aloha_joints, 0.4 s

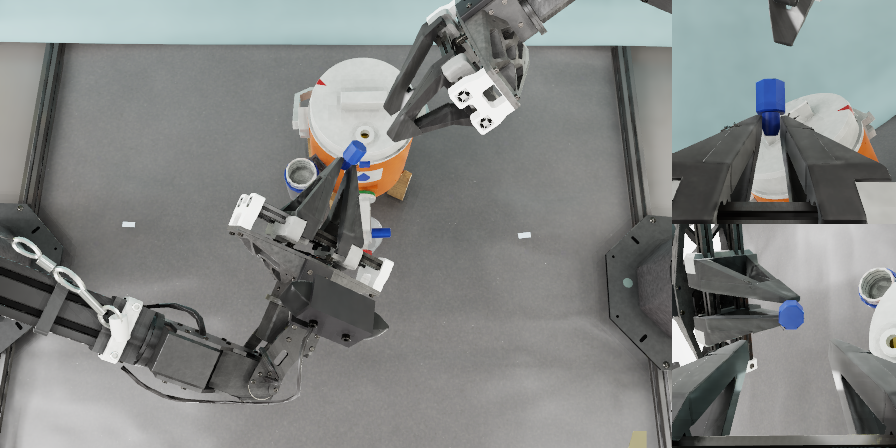R joints -30 -8 14 52 63 -36, 100 -59 323, -39 74 -55, 83 2 -55, 42. L joints -18 20 9 97 90 -91, 62 -13 277, 93 -36 10, -28 -83 -48, 8. Camera -145 -12 810, 28 1 -96, 2 -100 0
[-0.311, 0.347, 0.155, 1.692, 1.568, -1.581, 0.13, -0.528, -0.139, 0.244, 0.914, 1.095, -0.621, 0.64]

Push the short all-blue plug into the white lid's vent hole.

[-0.312, 0.346, 0.155, 1.692, 1.568, -1.581, 0.00, -0.454, -0.064, 0.238, 0.930, 1.009, -0.629, 0.51]
